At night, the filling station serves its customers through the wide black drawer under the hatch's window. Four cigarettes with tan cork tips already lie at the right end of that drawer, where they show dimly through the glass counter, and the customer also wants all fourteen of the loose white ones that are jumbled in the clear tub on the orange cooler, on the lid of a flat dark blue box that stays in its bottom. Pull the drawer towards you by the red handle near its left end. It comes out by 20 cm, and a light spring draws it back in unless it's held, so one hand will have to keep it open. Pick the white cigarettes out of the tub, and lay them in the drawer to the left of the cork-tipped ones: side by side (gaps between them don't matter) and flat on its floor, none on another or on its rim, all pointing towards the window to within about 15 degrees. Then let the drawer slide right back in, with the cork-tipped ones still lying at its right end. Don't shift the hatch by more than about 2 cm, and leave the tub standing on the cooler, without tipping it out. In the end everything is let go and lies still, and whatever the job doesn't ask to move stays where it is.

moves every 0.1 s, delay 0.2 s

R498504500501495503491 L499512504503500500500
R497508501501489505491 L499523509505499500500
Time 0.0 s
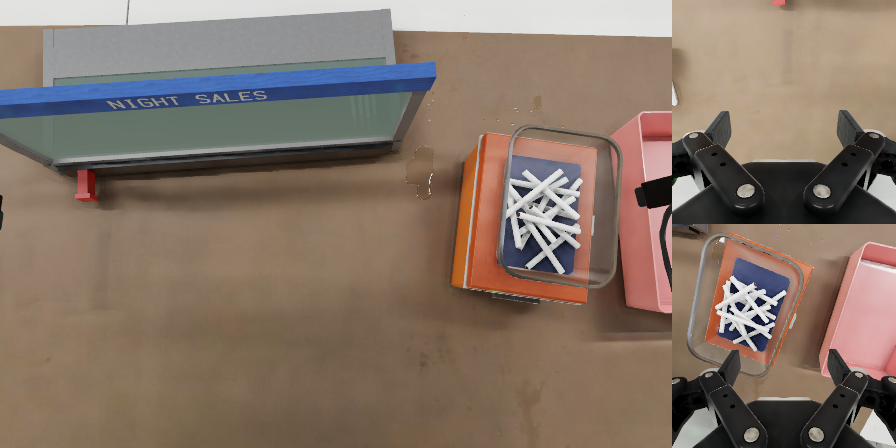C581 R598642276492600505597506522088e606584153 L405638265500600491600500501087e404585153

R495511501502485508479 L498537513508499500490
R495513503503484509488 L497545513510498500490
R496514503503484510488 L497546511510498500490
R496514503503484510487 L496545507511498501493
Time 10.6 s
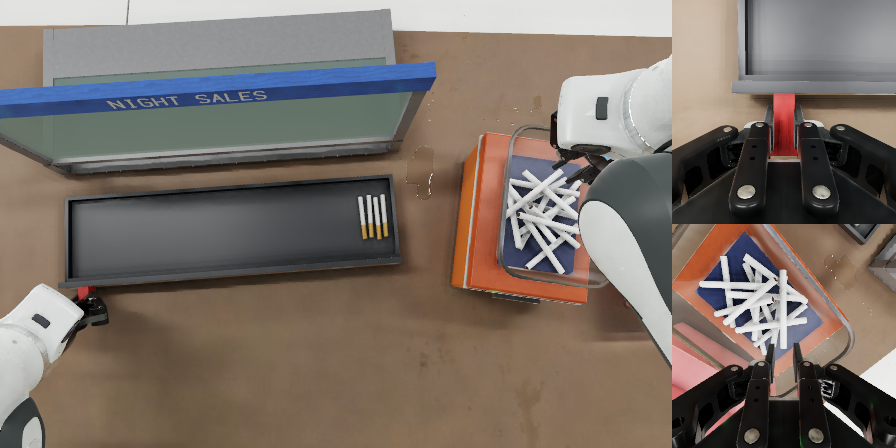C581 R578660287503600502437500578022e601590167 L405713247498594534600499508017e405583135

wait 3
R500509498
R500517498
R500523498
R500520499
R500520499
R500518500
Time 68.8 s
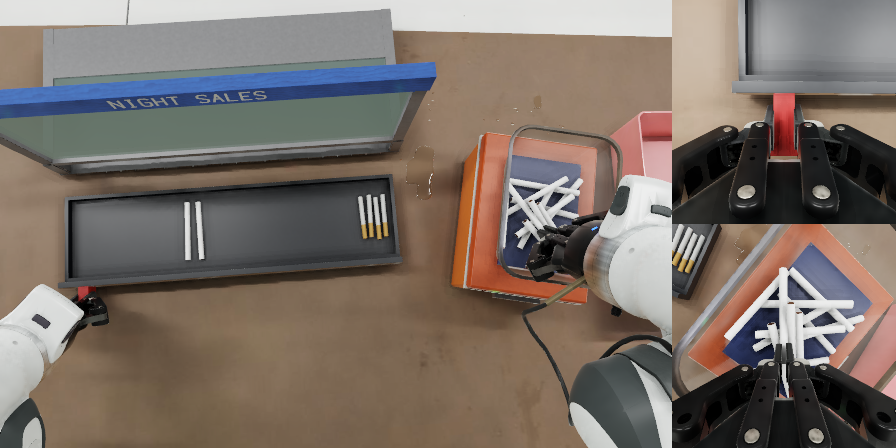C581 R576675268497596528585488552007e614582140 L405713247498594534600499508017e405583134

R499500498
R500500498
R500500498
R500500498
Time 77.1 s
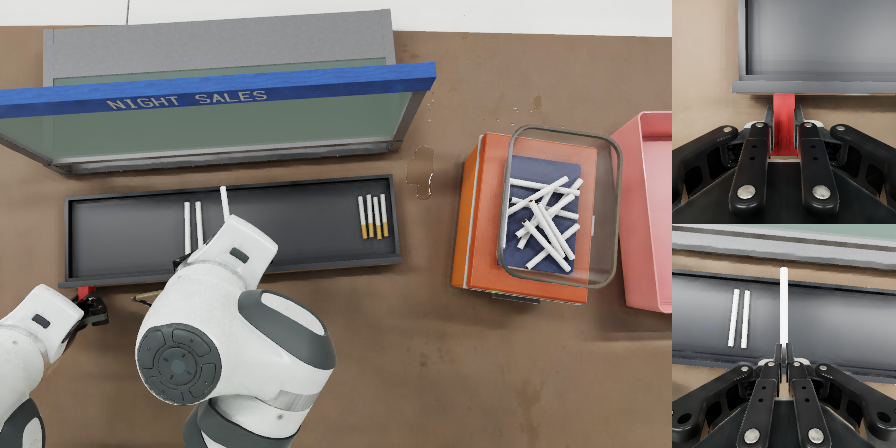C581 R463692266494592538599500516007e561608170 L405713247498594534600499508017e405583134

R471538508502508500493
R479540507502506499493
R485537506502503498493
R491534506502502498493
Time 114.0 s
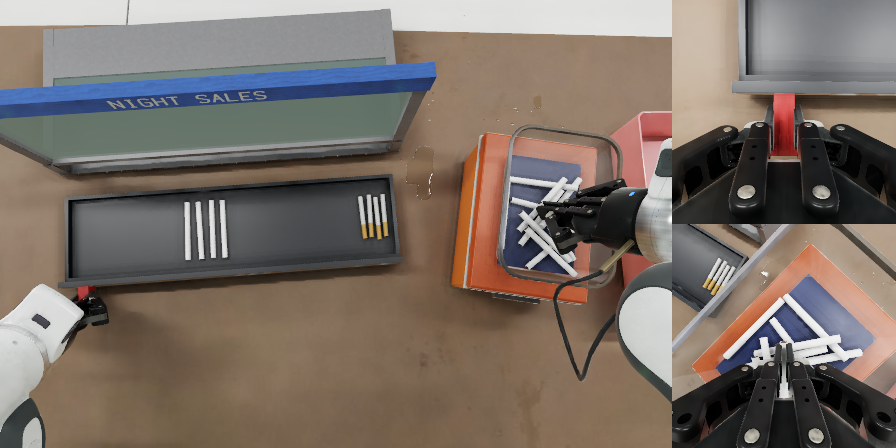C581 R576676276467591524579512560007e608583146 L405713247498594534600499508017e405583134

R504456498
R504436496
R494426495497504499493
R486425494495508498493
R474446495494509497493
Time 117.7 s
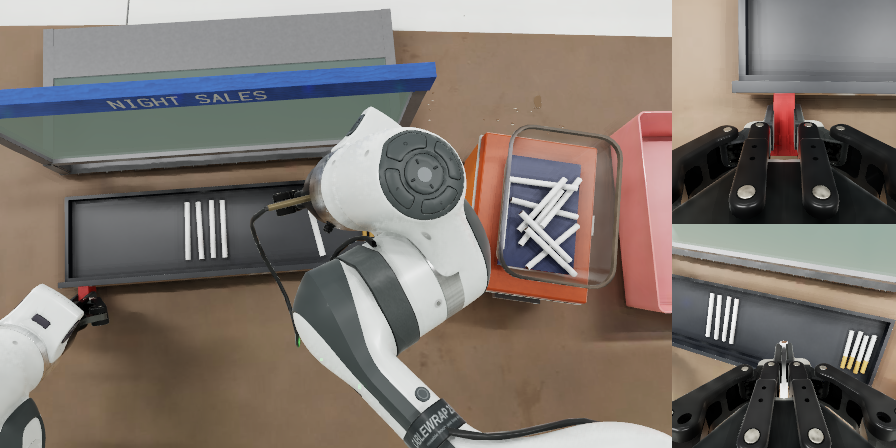C581 R490682282472595514594524526007e577601176 L405713247498594534600499508017e405583134

R472517515500506495493
R468520515500506495493
R477515514500505495493
R476519514500506495493
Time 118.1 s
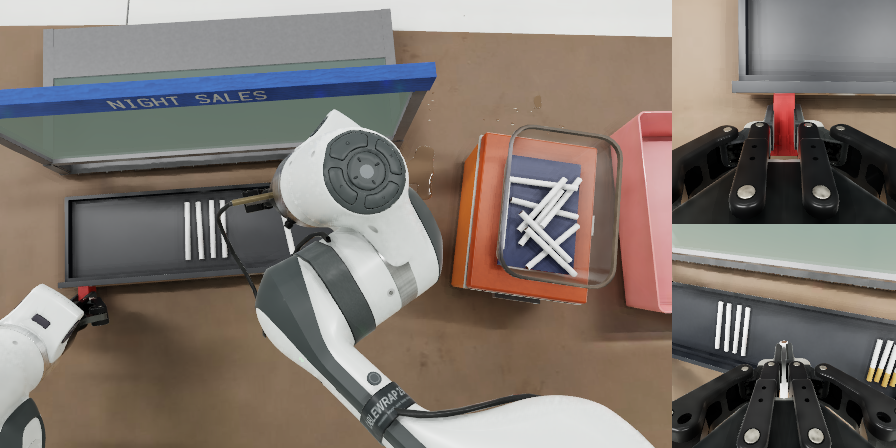C581 R481687283472595514594524523007e572607180 L405713247498594534600499508017e405583134

R475520515499507495493
R472523515499508495493
R479518515500507495493
R481524515500508495493
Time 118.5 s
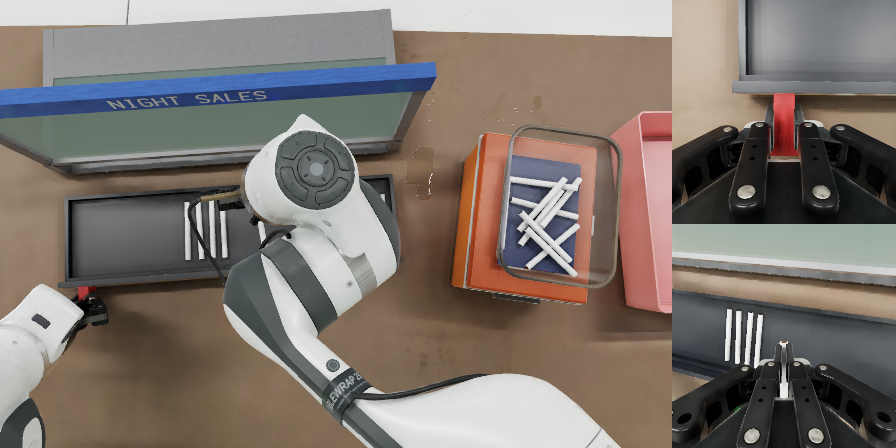C581 R472694283473596512595525518007e566615184 L405713247498594534600499508017e405583134

R484527514499510495493
R488525513499509495493
R492525512501507495493
R496523511502505495493
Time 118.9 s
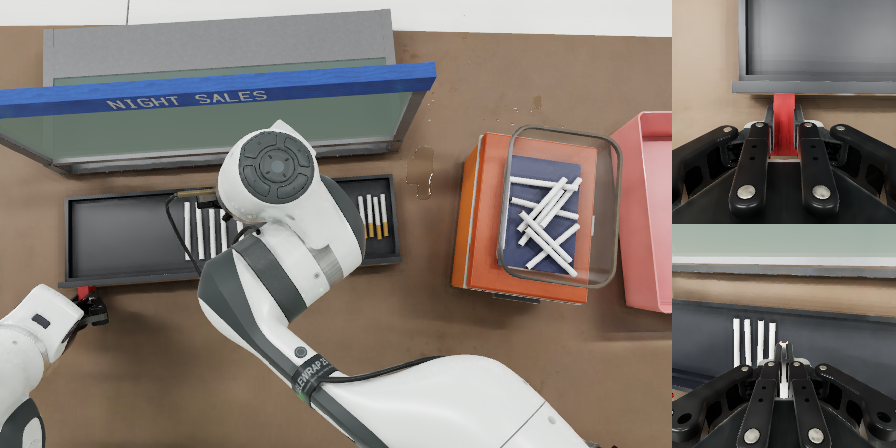C581 R464704284473596509596526510007e560626188 L405713247498594534600499508017e405583134

R500520510503504495493
R503511510503503495493
R504508509504503495493
R504506508504503495493
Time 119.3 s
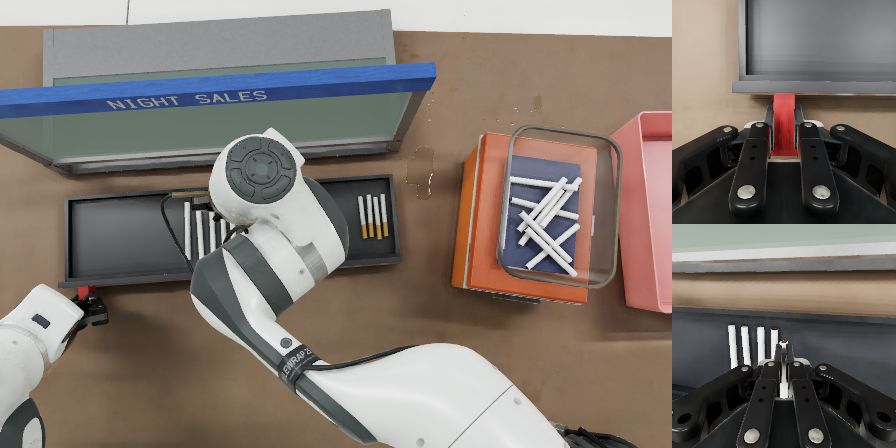C581 R462710284474596508596525509007e558631189 L405713247498594534600499508017e405583134

R504506508504503495493
R505504508504503495493
R505505508504503495493
R506506508504503496493
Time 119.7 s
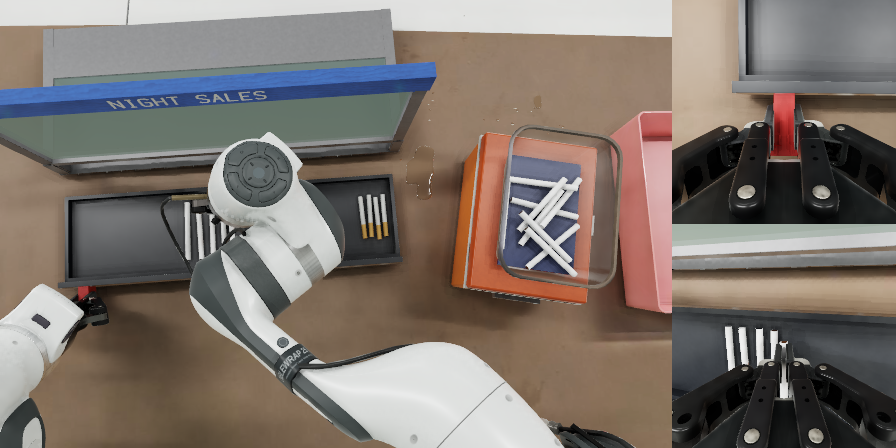C581 R461712283474596508596525508007e557632189 L405713247498594534600499508017e405583134

R506507508504502496493
R506508507504502495493
R507506506504502495493
R507503506504502495493
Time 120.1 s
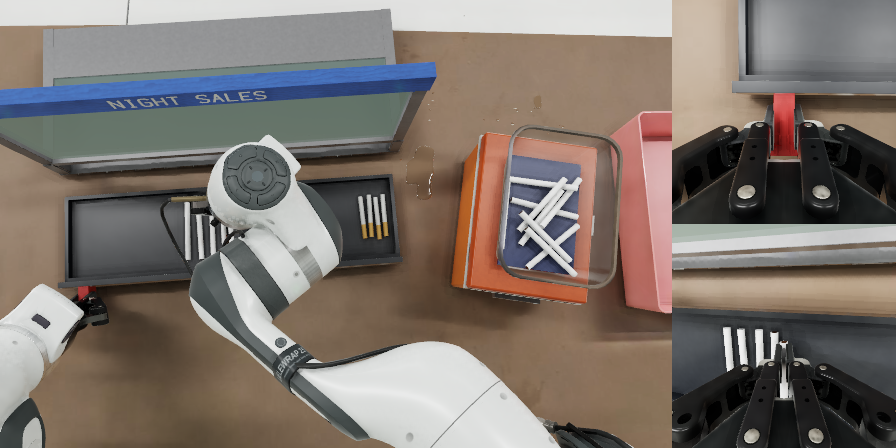C581 R461715283474596508596525508007e557633190 L405713247498594534600499508017e405583134

R507500507504502495493
R509499508504502495493
R509499508504503495493
R509499508504503495493
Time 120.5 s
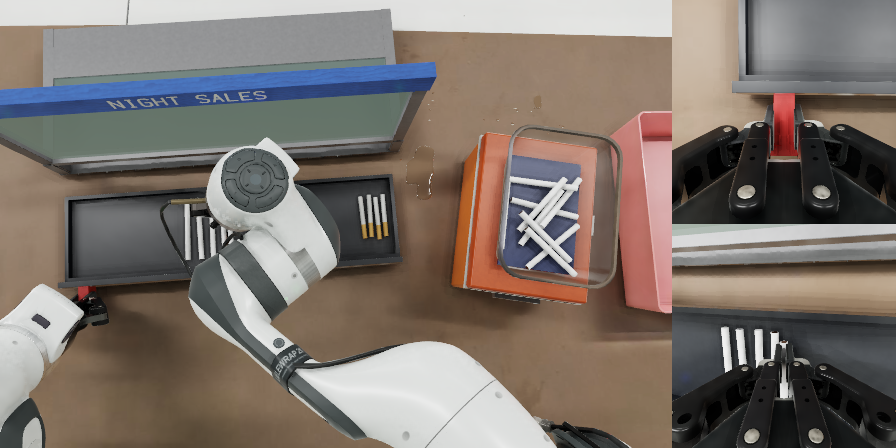C581 R460716283474596508596525508007e557633189 L405713247498594534600499508017e405583134

R507498506503502496493
R504498504502501498493
R502498502
R501497501
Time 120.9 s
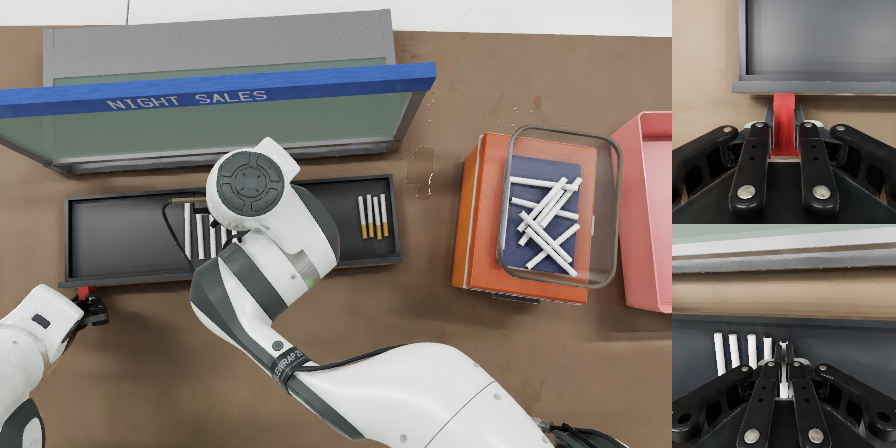C581 R462716285478597512597521507007e556633189 L405713247498594534600499508017e405583134

R501498500
R501498500
R501498500
R500498499
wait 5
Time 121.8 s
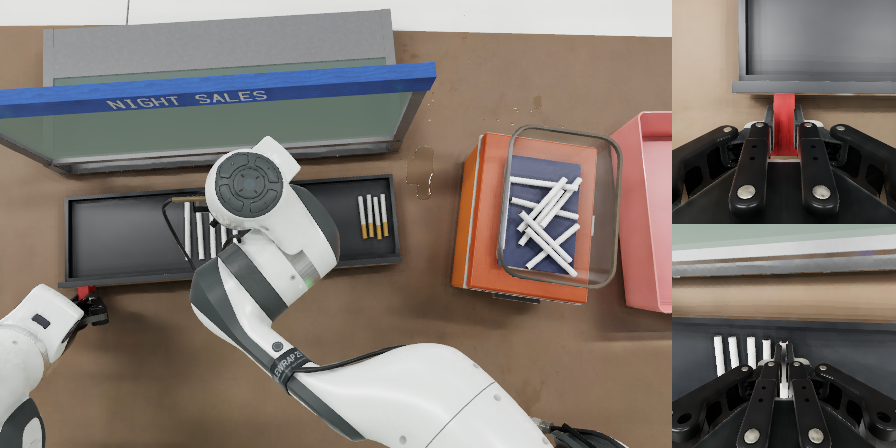C581 R462715285478597512597521507007e556633189 L405713247498594534600499508017e405583134

hold
R501500499500500500514
R501500499500500500507
R501500499500500500507
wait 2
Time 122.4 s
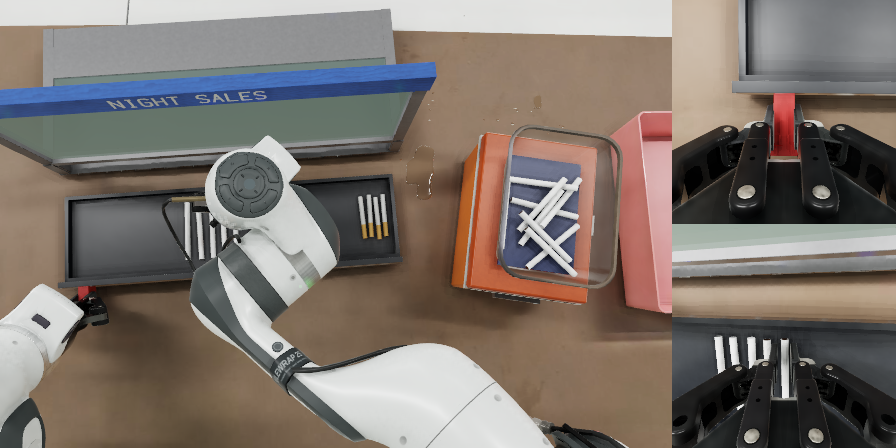C581 R462715285478597512597521507015e556633189 L405713247498594534600499508017e405583134

hold
hold
hold
hold
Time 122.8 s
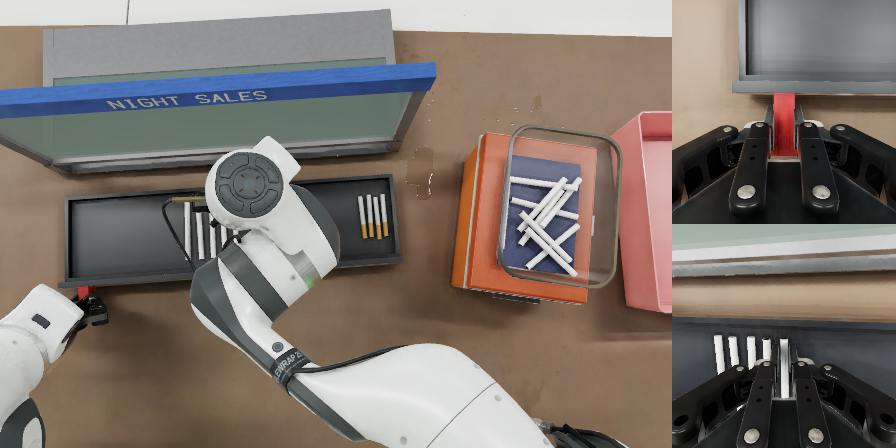C581 R463715285478597512598521507013e556633189 L405713247498594534600499508017e405583134

hold
hold
hold
R502489500
